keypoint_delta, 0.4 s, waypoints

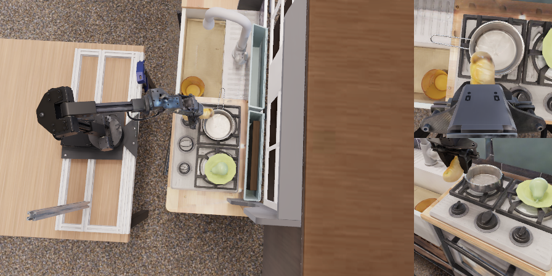R -29 923 190, 29 96 3, 3 2 -100, 30. Camera 1033, 0 99 13, 100 0 0

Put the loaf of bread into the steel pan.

R541519481545483469543481529
